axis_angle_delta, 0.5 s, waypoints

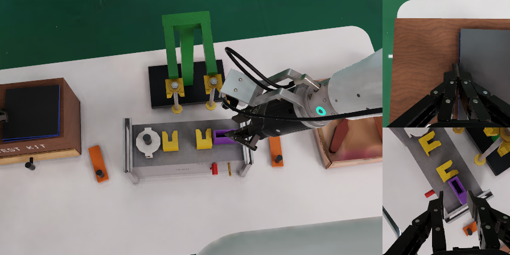R 505 -81 269, 21 37 -91, 87 -49 0, 33. L 621 454 164, 52 3 -85, 5 -100 0, 0. Camera 253 27 980, 34 -3 -94, -8 -100 0

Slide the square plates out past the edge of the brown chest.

right position: 0.0 0.0 0.0; rotation: -0.40 -0.92 0.02 0.1; gripper: 3.4
left position: 0.0 -3.6 -0.1; rotation: 0.12 0.42 -0.90 0.6
